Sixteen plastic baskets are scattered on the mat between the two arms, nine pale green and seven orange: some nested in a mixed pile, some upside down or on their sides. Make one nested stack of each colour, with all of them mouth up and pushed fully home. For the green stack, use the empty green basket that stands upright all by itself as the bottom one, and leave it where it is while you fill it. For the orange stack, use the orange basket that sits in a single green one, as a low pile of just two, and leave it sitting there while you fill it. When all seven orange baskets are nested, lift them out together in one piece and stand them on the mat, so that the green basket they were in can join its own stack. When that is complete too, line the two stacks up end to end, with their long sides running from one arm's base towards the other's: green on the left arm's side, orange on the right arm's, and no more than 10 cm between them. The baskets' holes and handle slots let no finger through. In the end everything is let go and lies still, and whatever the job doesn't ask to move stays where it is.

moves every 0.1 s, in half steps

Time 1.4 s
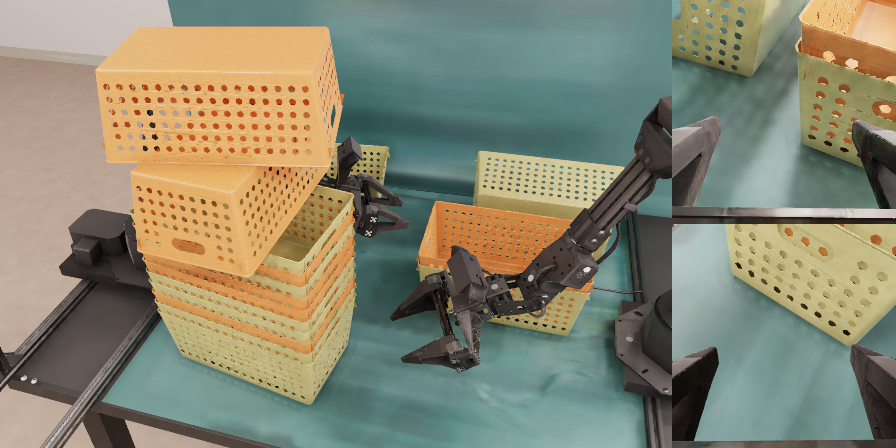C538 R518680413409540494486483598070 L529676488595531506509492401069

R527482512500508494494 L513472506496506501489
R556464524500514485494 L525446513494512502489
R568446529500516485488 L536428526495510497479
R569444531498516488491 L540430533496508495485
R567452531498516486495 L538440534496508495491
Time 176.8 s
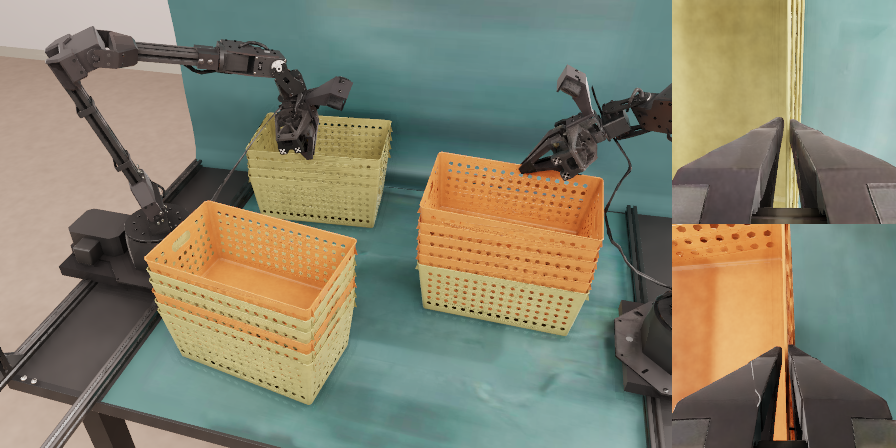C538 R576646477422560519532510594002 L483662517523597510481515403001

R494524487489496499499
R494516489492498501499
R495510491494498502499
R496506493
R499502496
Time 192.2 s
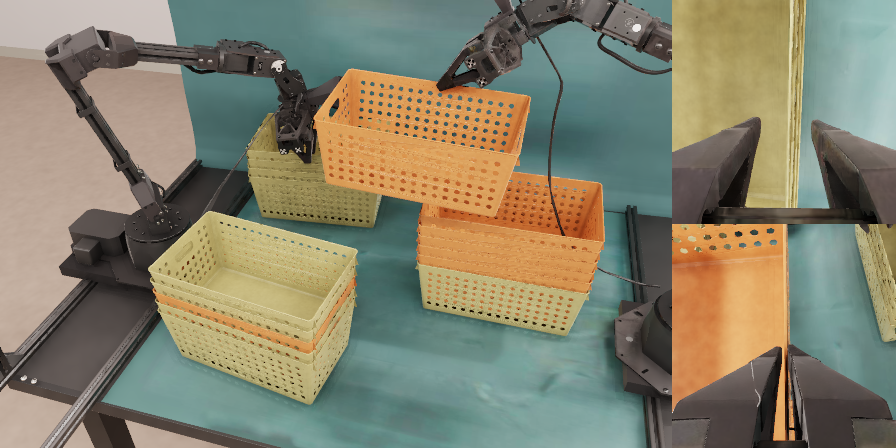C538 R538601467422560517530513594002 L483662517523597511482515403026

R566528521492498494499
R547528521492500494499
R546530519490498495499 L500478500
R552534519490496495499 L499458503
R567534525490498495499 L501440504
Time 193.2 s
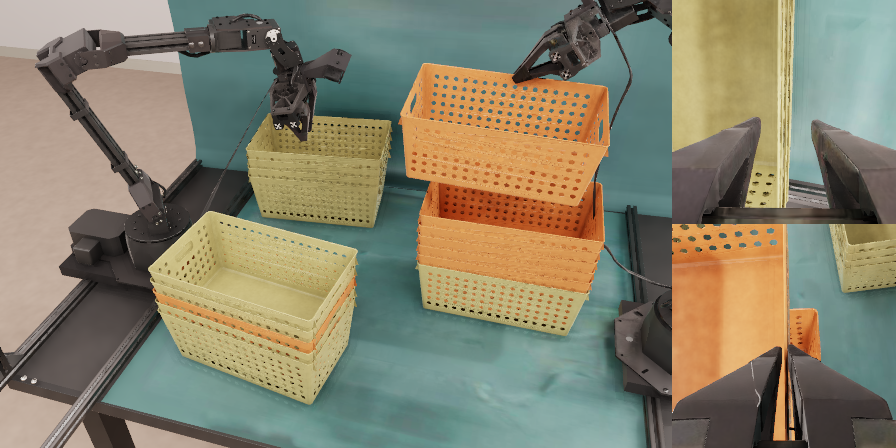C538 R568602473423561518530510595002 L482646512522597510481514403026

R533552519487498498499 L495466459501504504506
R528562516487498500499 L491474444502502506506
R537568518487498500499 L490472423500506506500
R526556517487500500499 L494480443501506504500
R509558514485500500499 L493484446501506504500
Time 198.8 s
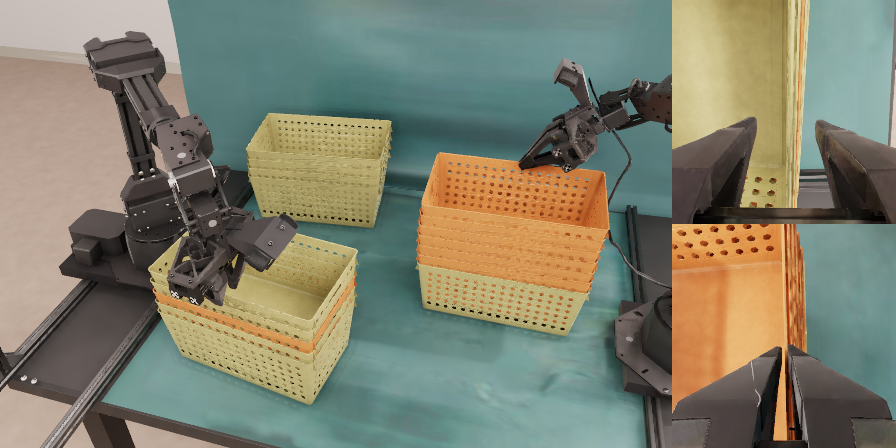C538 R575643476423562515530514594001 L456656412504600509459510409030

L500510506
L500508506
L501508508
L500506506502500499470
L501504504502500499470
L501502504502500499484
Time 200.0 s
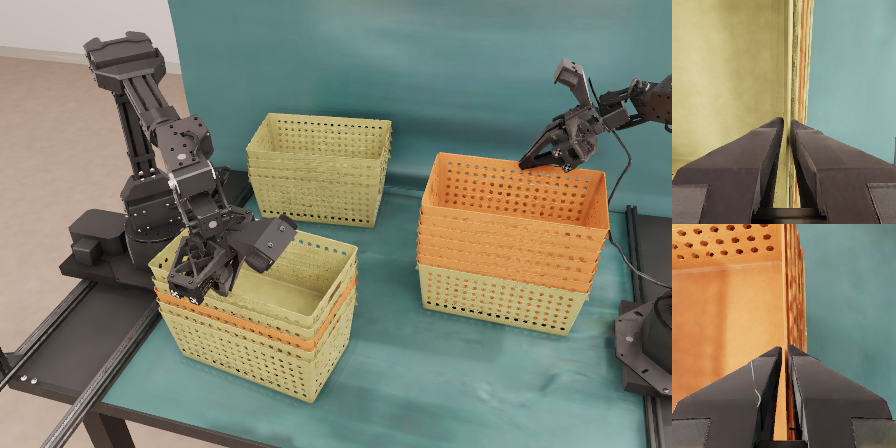C538 R575643476423562515530514594001 L456655413503599512459512409001

L503432495
L503410495
L501392496
L501388496
L501394496
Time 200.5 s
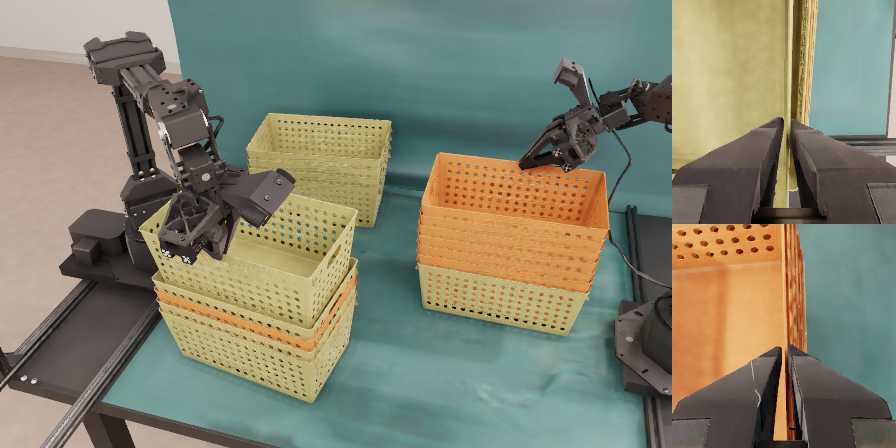C538 R575643476423562515530514594001 L456637413503599512460512409001

L498430494
L498466494
L498486494
L498490494
L498490494
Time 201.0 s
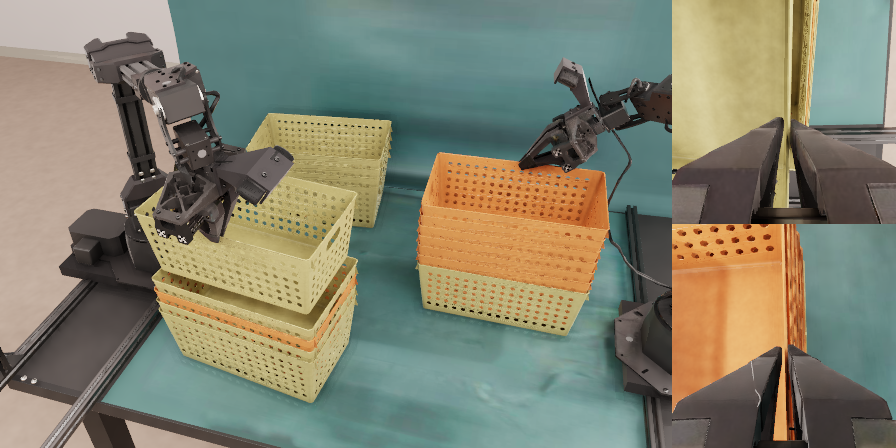C538 R575643476423562515530514594001 L456631413503599512461512409001

L500490494
L501494496
L499496498
hold
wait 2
L508490525500498500500
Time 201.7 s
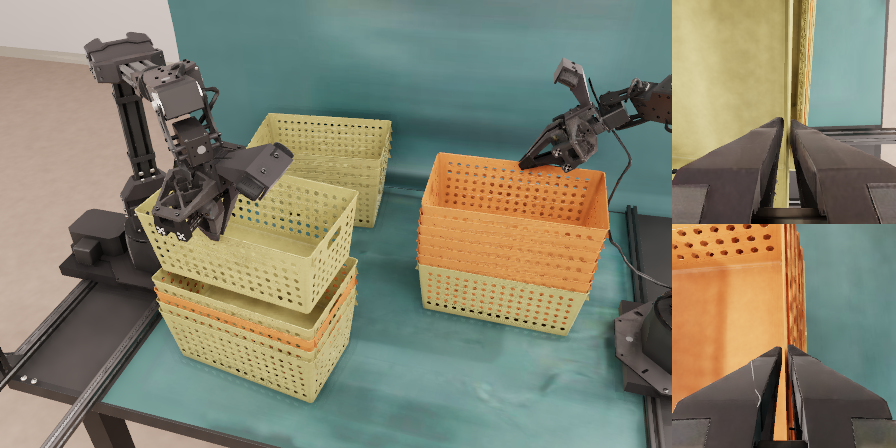C538 R575643476423562515530514594001 L457630413504599511460511409001

L518478551502496499500
L519478553
L523476566503494497500
L521480573506494498500
L525476584506494498500
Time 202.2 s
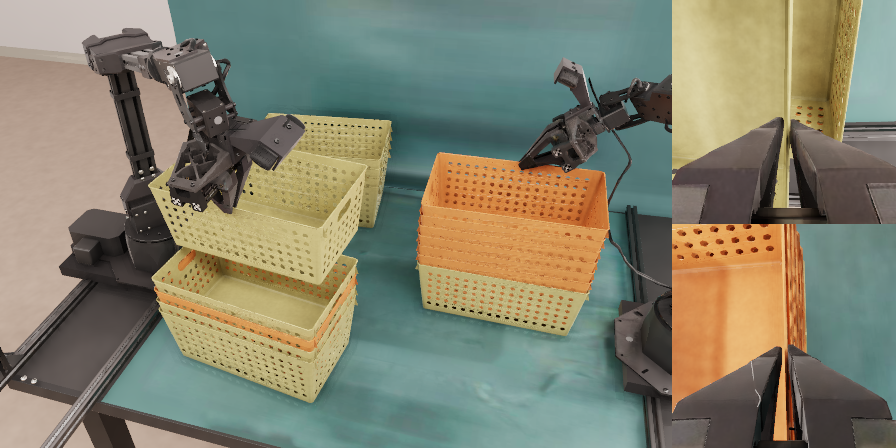C538 R575643476423562515530514594001 L461625424504599513461513409001

L519484565504492499500
L517486566504492499500
L519486572502494499500
L523486585504492499500
L519490567504492499500
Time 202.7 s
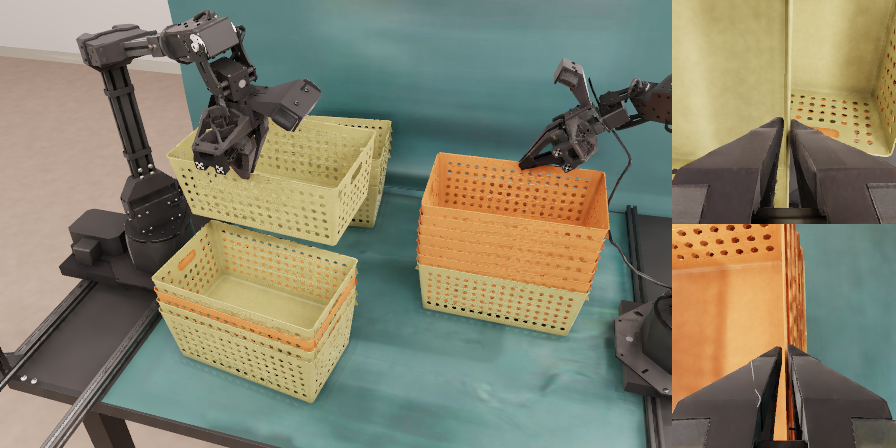C538 R575643476423562515530514594001 L466621438505599514464515408001

L517494566503492501500
L517494572503494501500
L521492586503492501500
L515494567502492499500
L514498565503492501500
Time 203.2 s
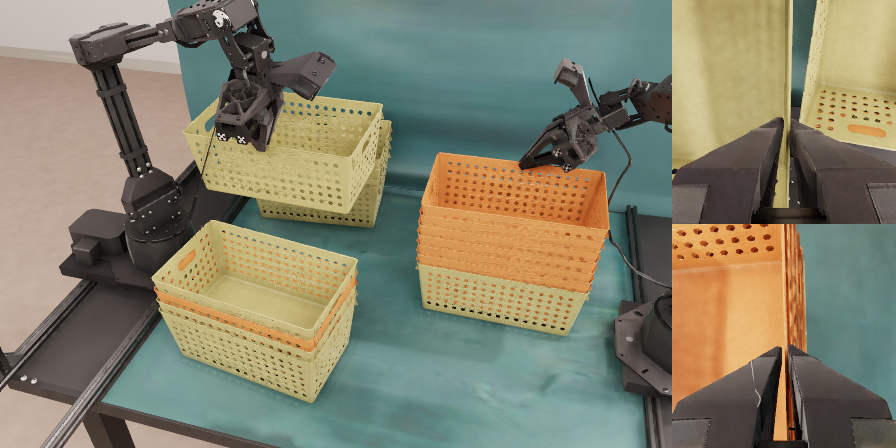C538 R575643476423562515530514594001 L470618452505599515467516407001

L516500570503494501500
L519496584503490501500
L515498567502490499500
L512500563503492501500
L514502569501494502500
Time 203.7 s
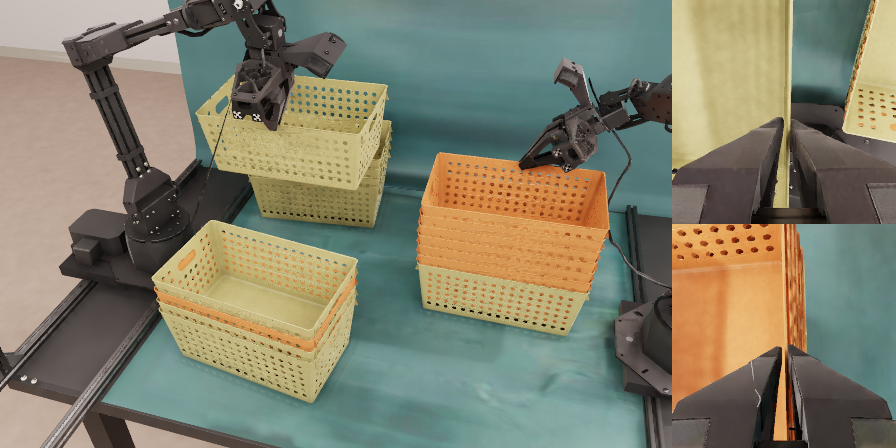C538 R575643476423562515530514594001 L474617466505599516470516406001

L517502585501492502500
L512502565500490500500
L510502564500492500500
L511504568501494502500
L516506583501492502500
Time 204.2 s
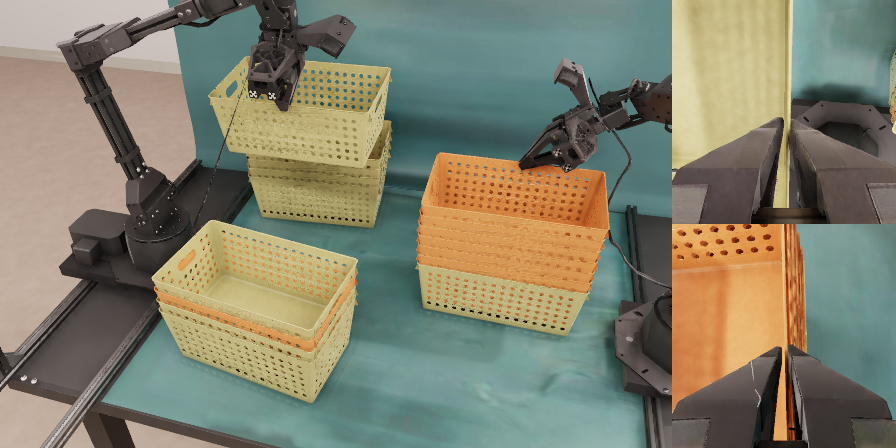C538 R575643476423562515530514594001 L477616481504599516473516405001

L512504563500492500500
L511504561500492500500
L513506567500494500500
L515506581500492500500
L514506563500492500500
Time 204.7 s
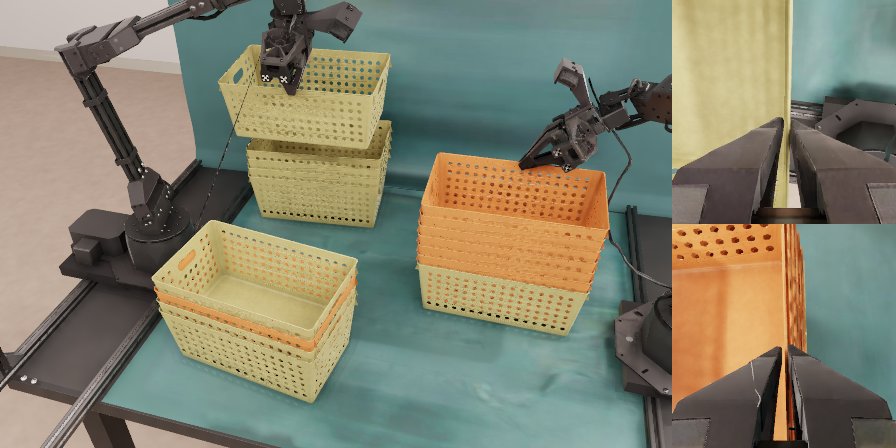C538 R575643476423562515530514594001 L479616496503599517477517404001

L516510562500492500500
L517514566500494500500
L520518582499492498500
L514514563499492498500
L512528557499492498500
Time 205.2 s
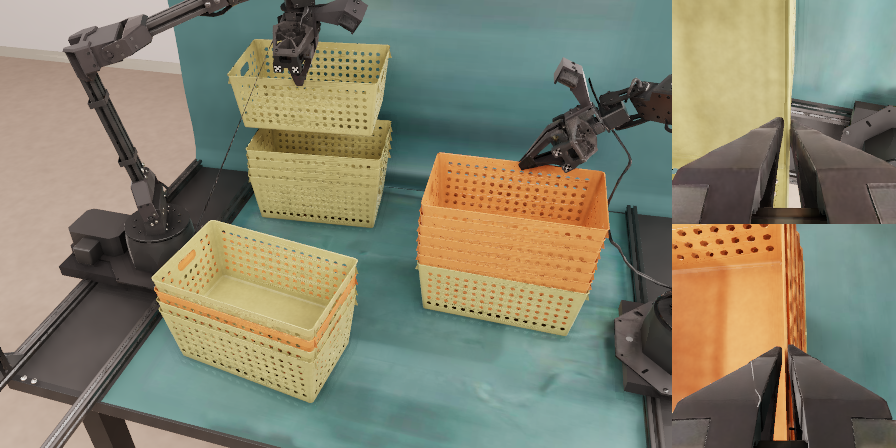C538 R575643476423562515530514594001 L482619509503599517481517403001

L513542555
L511548553
L505558534499496503500
L502566514
L501572502
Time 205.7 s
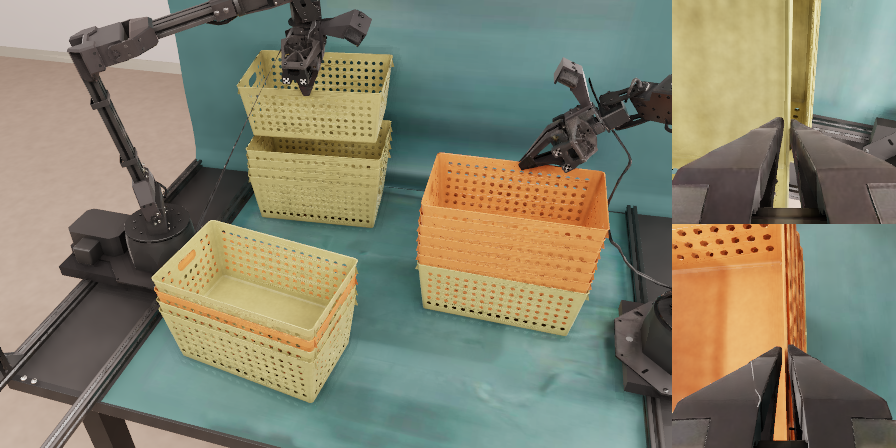C538 R575643476423562515530514594001 L484629516503599517482517403001

L498568501
L494566502
L494568502
L494568502
L494568502
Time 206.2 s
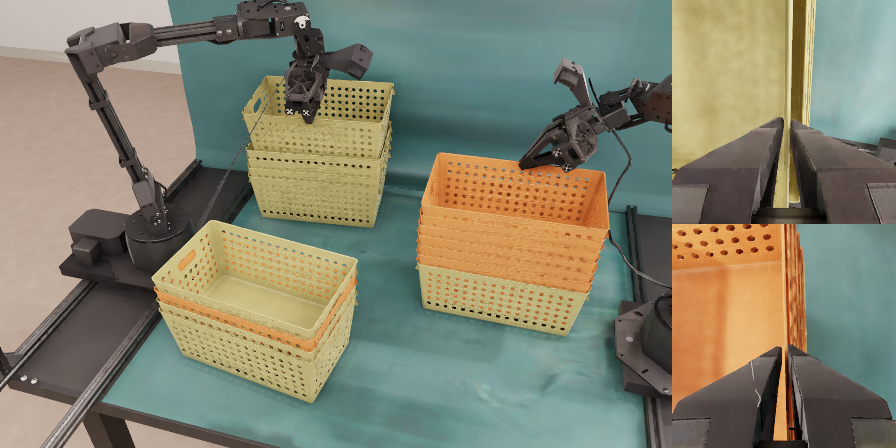C538 R575643476423562515530514594001 L484643516502599517481517403001

L494556502
L494538502
L494530502
L495532504
L495532504
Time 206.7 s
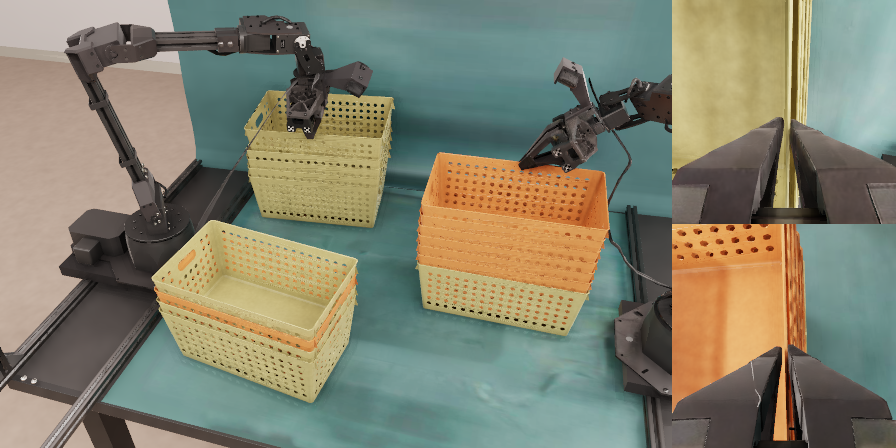C538 R575643476423562515530514594001 L484650516503599517481517403001

L494528502
L492528502499494503500
L495526504
L493528504
L495530504
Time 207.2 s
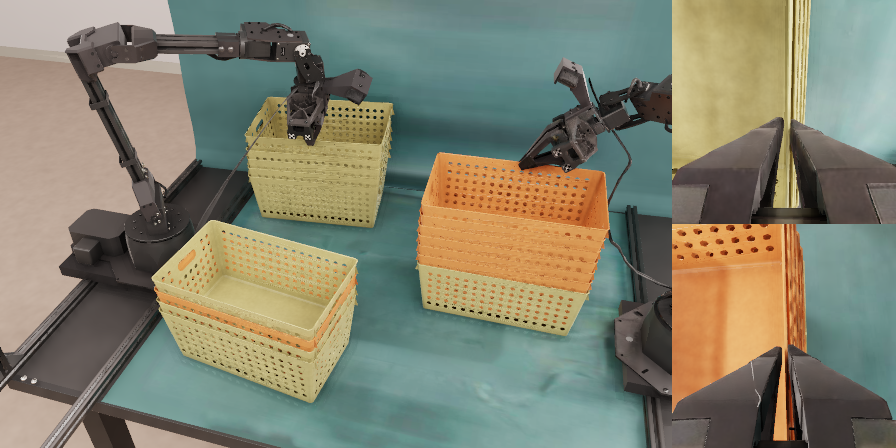C538 R575643476423562515530514594001 L484654516503599517481517403001

L495524504
L495518504
L494516502
L492514502
L492512502
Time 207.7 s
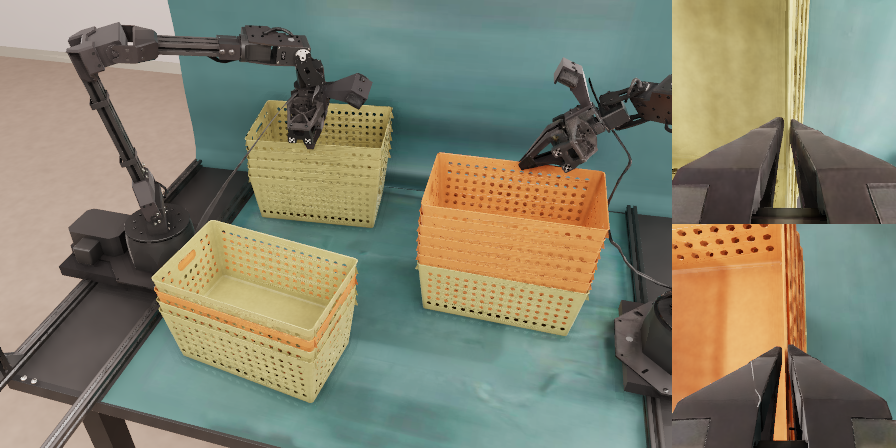C538 R575643476423562515530514594001 L484656516503599517482517403001

L497508503
L496506501
L498504501
hold
hold
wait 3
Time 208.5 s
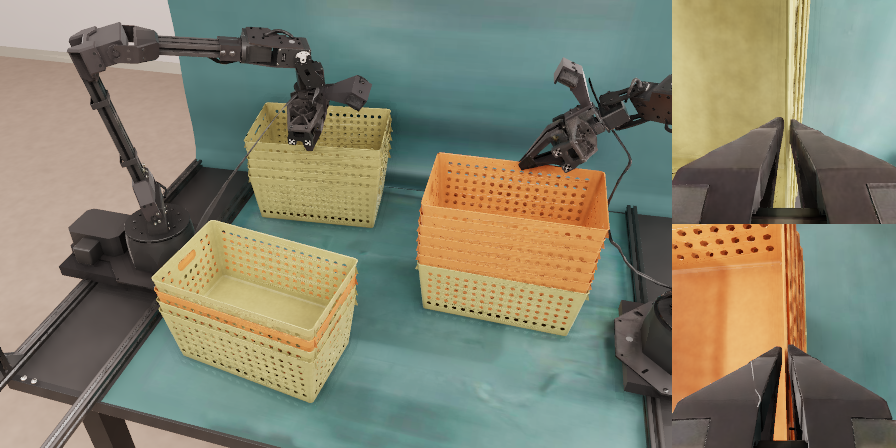C538 R575643476423562515530514594001 L483657516502599516483517403001

L500500500500500500526
L500498500500500500526
L500500500500502500518
hold
hold
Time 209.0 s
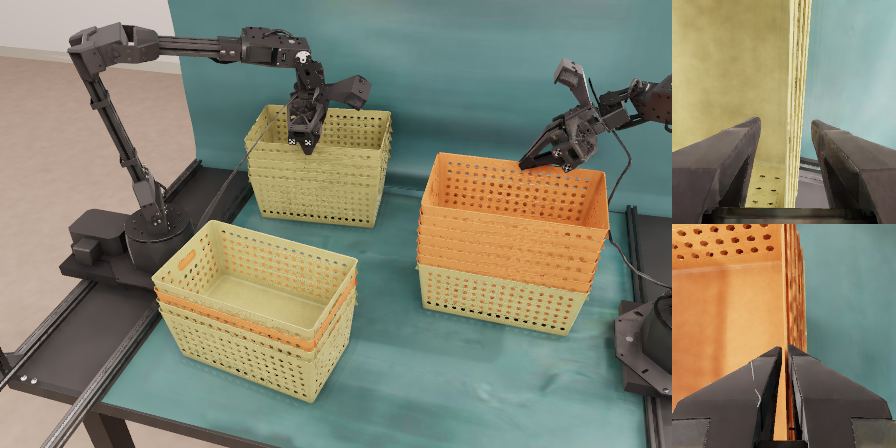C538 R575643476423562515530514594001 L483657517502599517483517403026

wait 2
L500466500
L498430501
L498402480
L496388455499502496500
L495414430499506496506
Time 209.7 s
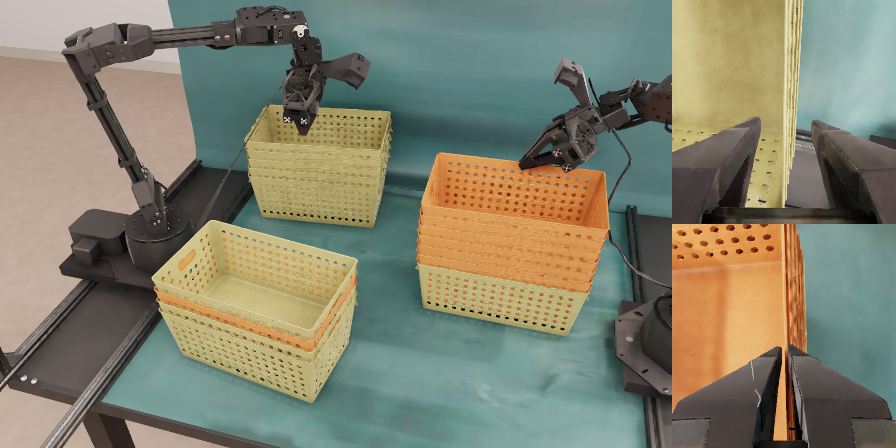C538 R575643476423562515530514594001 L482643513500599516483516403027

L492446416499508498506
L491466413499508498500
L494476437
L491480438
L489486432499502498500
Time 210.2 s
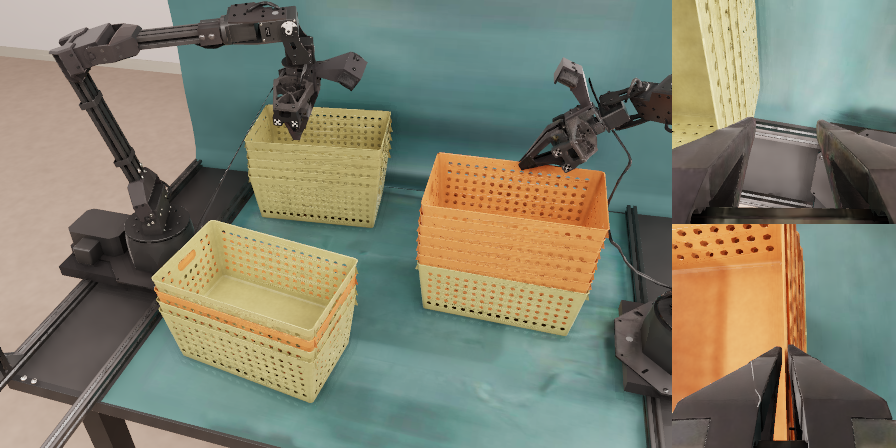C538 R575643476423562515530514594001 L480638498500599516479515403031

L486488416497508499500
L488492437498508501500
L485496440498506501506
L483500432498504501506
L480500416498506501500
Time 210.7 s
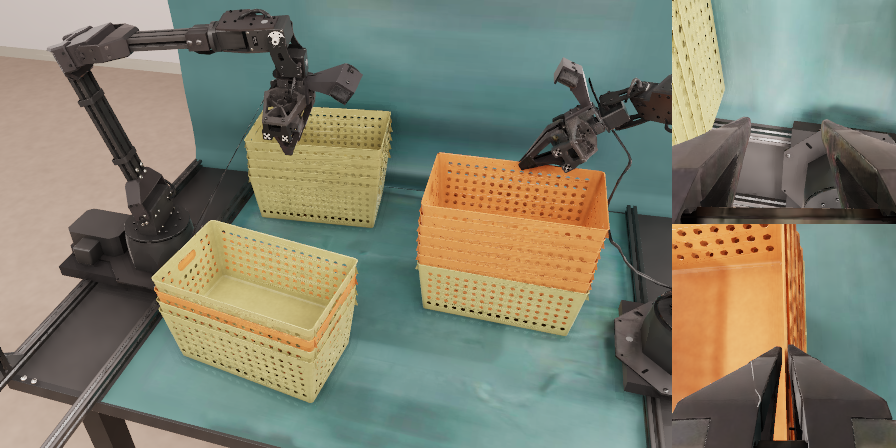C538 R575643476423562515530514594001 L477637483501599515476514404037

L484500436498506501500
L482500438500506500500
L479502433498504501500
L476504417499508503500
L482504438499508503500
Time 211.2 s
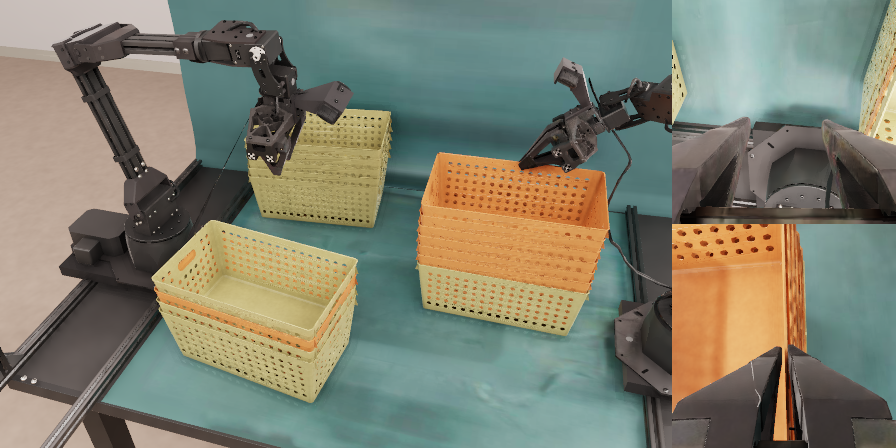C538 R575643476423562515530514594001 L474638468502599513471513405037

L483506440501506502505
L483506434500504500505
L478506417499506503500
L484502436498506501500
L484502438498506501500
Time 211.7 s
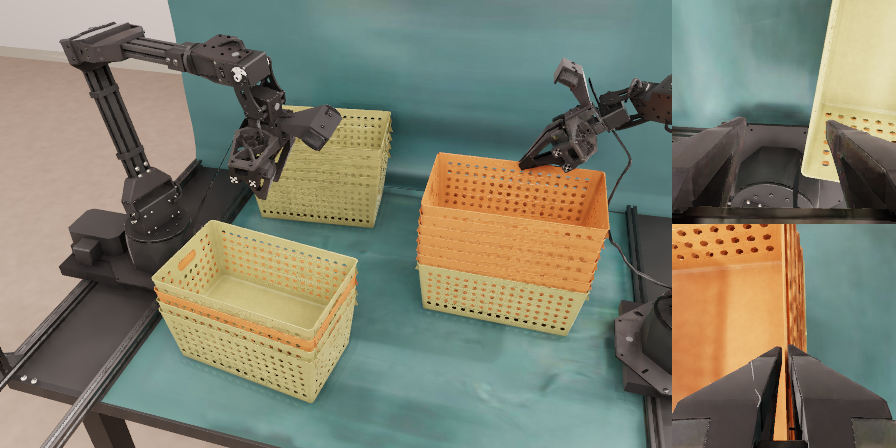C538 R575643476423562515530514594001 L469640455501599513468513406041

L484502431
L477502415497506499500
L483498434497506499500
L484498436497506499500
L482502430499504498500
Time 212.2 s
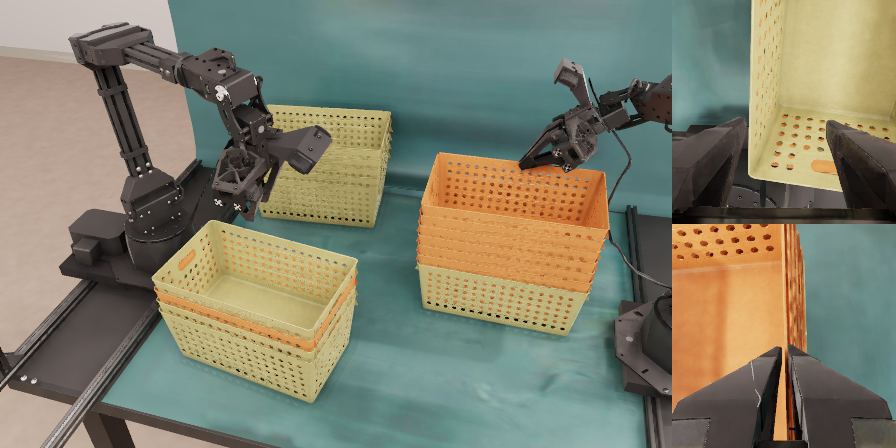C538 R575643476423562515530514594001 L466641442501599513466512407041

L475502416497508499500
L480500437497506499500
L482500437497506497500
L481502433
L477502428497506497500
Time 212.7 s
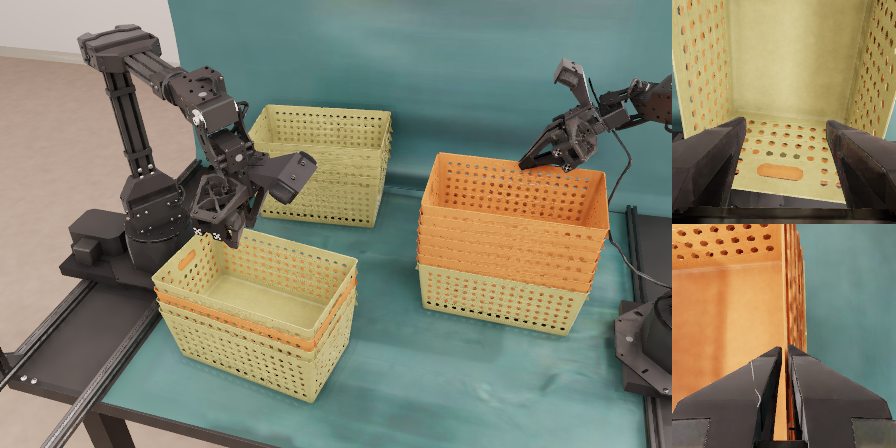C538 R575643476423562515530514594001 L461643428502599512463512408041

L477498436497506499500
L487496460
L492496467
L490496468497502497500
L489496466
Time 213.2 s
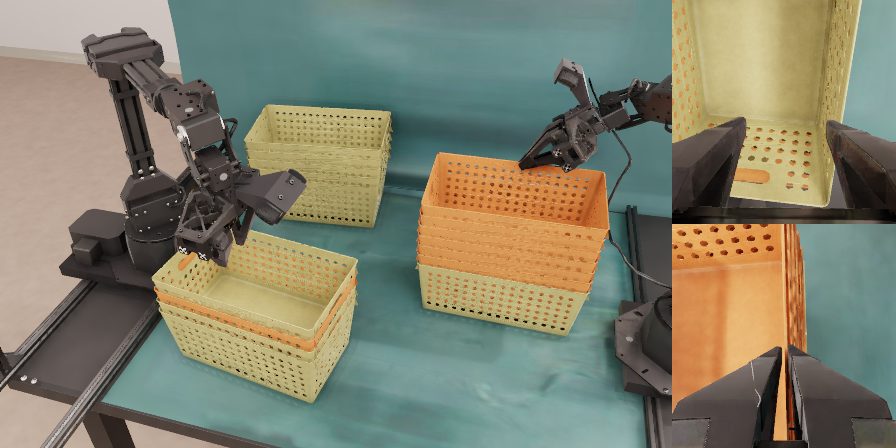C538 R575643476423562515530514594001 L458644420502599512461512409041

L488496470
L491494473
L493494477
L493494477497502499500
L492494475
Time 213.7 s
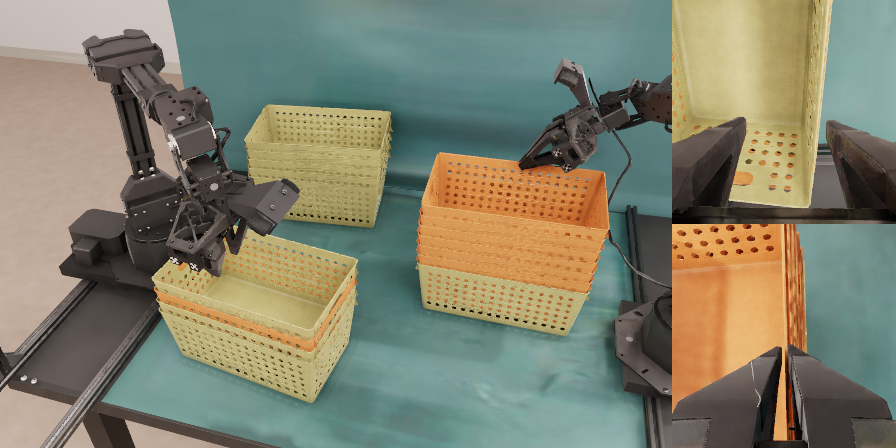C538 R575643476423562515530514594001 L457645416503599512460512409041

L491494478
L495492483
L494492489
L498492492
L498490492
L498490492
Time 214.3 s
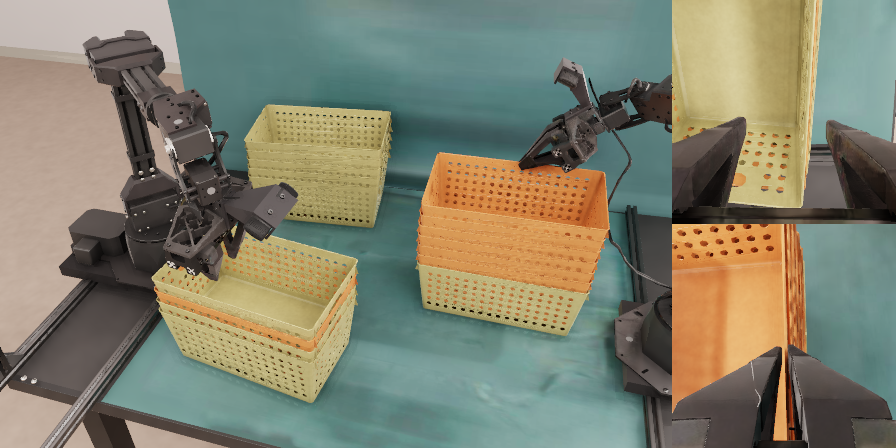C538 R575643476423562515530514594001 L456645414503599511460511409041

L496492493
L496494495
L499496496
hold
hold
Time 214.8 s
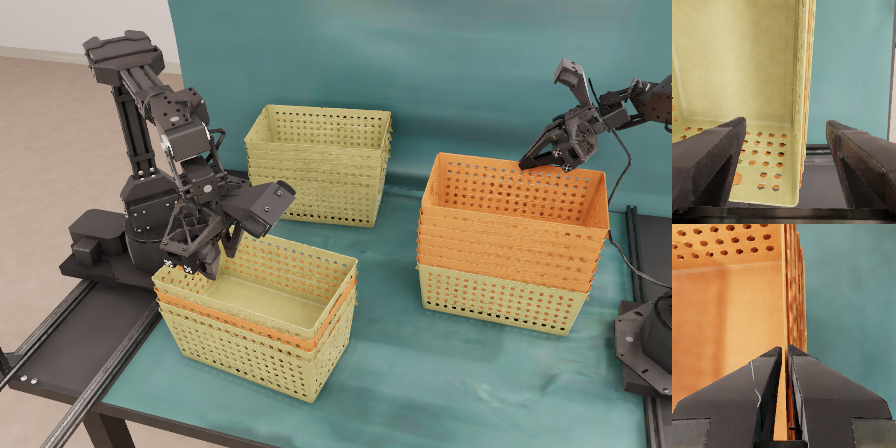C538 R575643476423562515530514594001 L456644413503599511460511409041

hold
hold
L501532502
L500560500
L499560504
L499566504500500500493
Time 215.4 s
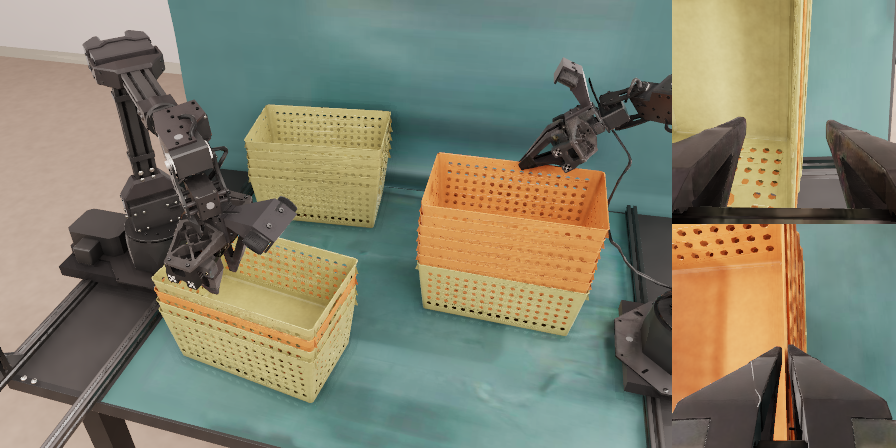C538 R575643476423562515530514594001 L456651413504599509460510409040

L499576504502500499493
L500572506503500501491
L500556506503500501494
L500534506
L498520507
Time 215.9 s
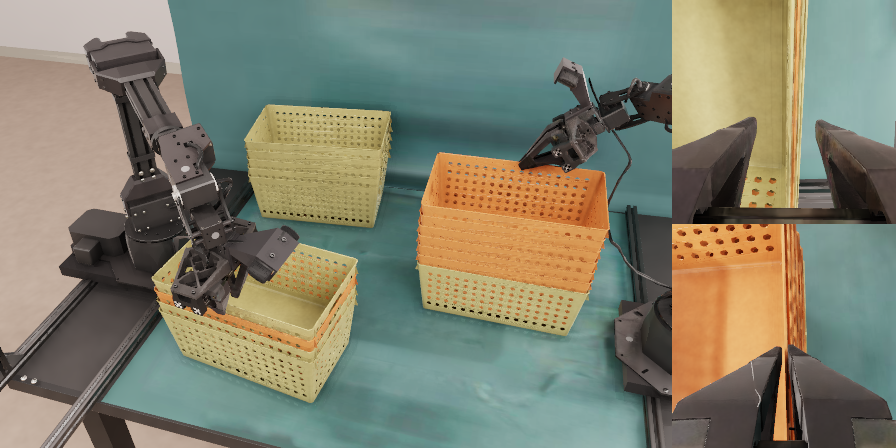C538 R575643476423562515530514594001 L456661412504600509459510409030

L498510507
L498510507
L501510508
L501508508
L499506504500500500470
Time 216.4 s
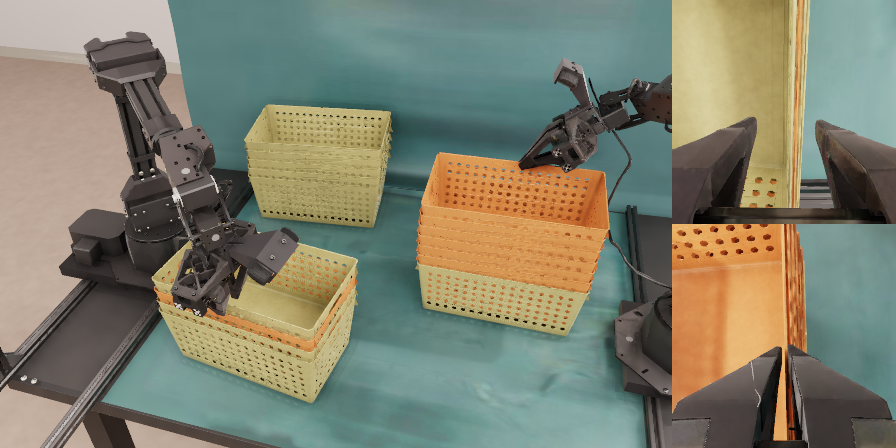C538 R575643476423562515530514594001 L456662413504599510459510409023

L499504504500500500470
L499502503500500500484
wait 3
L503484503
L501466502
L503444501
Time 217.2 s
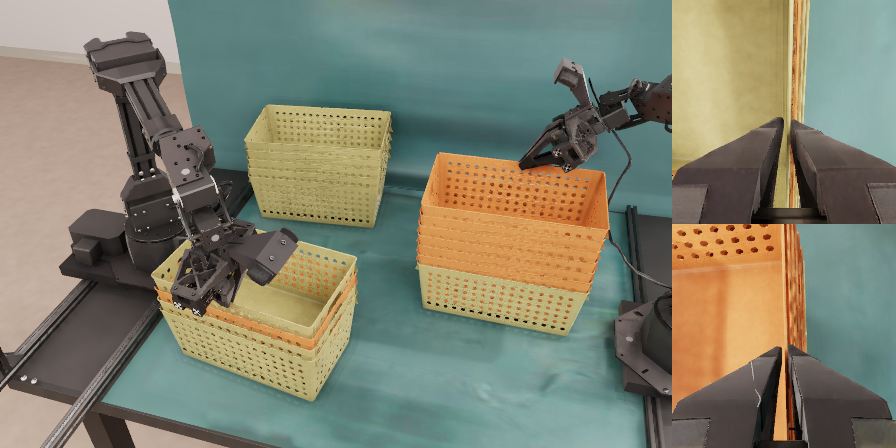C538 R575643476423562515530514594001 L455661414503599511459512409001

L503424497
L505398496
L505380496
L503376497
L501384496
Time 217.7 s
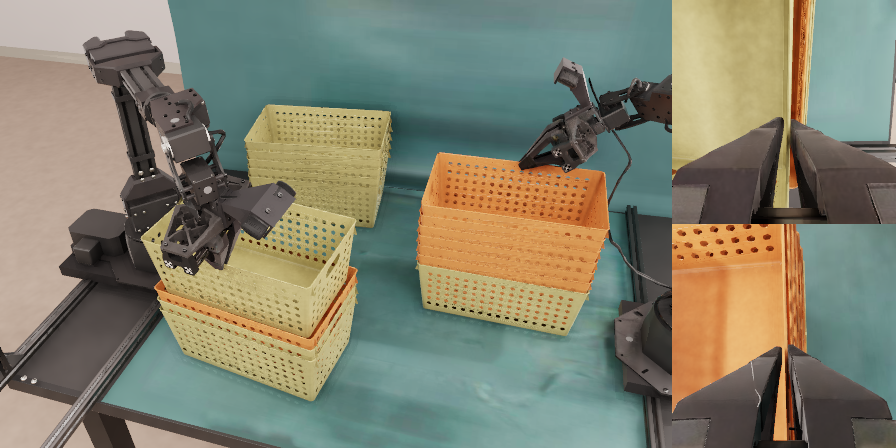C538 R575643476423562515530514594001 L456641414503599512460512409001

L501420496
L501458497
L501480496
L501488496
L503488495
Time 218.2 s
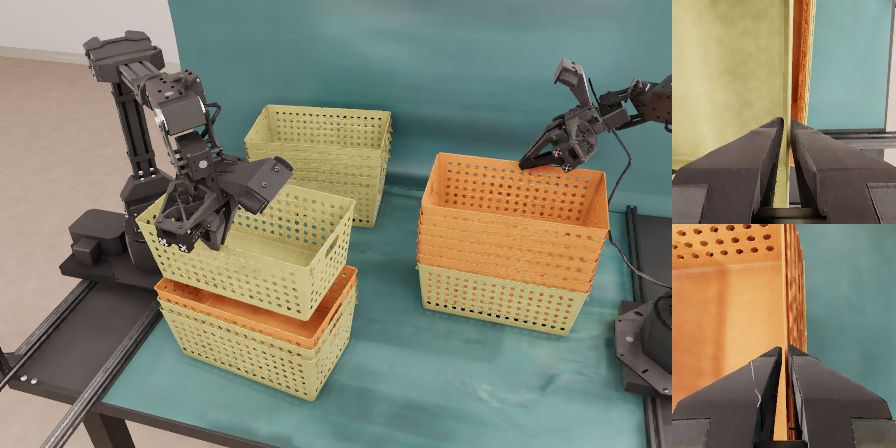C538 R575643476423562515530514594001 L456635414503599511461511409001

L501488496
L501492496
L501494496
hold
hold
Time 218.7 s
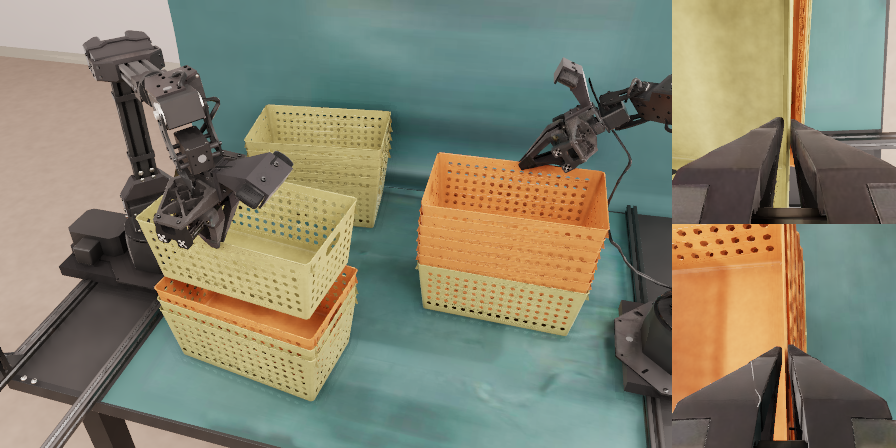C538 R575643476423562515530514594001 L456634413504599510460510409001

hold
hold
R500502500498498501526 L511492528502500499500
R500502500499498498526 L521482554504498499500
R501498502500500500518 L521480554503496497500
R503478503 L522480562503494497500
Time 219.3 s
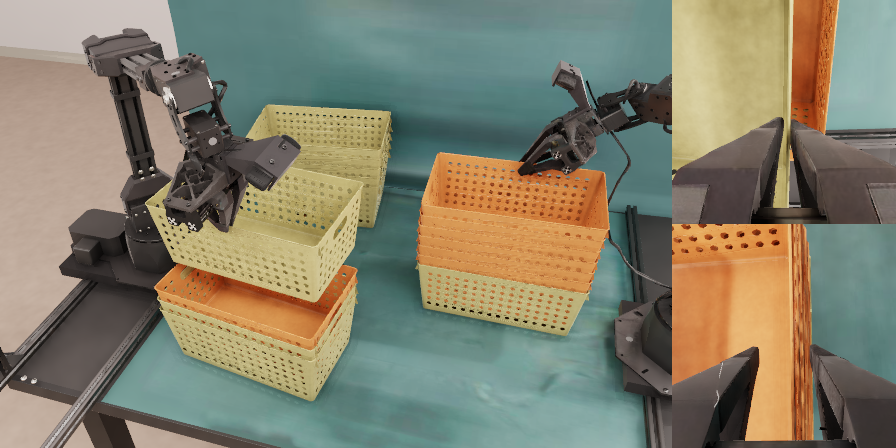C538 R575644475423563513528515595026 L459631419505599511460512409001

R503460503 L522480569503494497500
R504444507 L526478580504494499500
R502450508 L519486561504494499500
R494450508 L518486563504494499500
R487444504 L518488570504494499500
